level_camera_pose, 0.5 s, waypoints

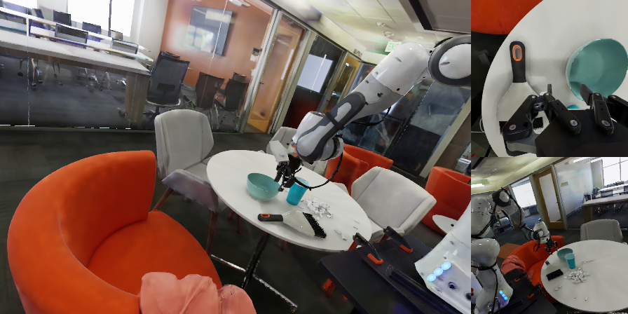R 326 432 921, -5 98 17, -22 -18 96, 56. Camera 558, 11 37 92, 96 -30 0
R582608480495598517478482596056

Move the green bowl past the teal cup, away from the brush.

R580610483496598519474480595056
